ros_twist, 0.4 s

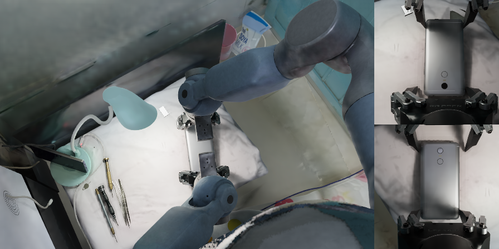R 423 -160 105, 5 -2 -100, 35 94 0, 75. L 312 -115 73, 38 -13 -92, -34 -94 -1, 94. Camera 112 40 1305, 26 -14 -95, -47 -88 0

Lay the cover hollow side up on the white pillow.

right_twist: {linear: {x: 0.000, y: 0.000, z: 0.000}, angular: {x: 0.00, y: 0.00, z: 0.00}}
right_gripper: {position: 0.055}
left_twist: {linear: {x: -0.009, y: 0.010, z: 0.069}, angular: {x: -0.02, y: 0.00, z: 0.02}}
left_gripper: {position: 0.094}
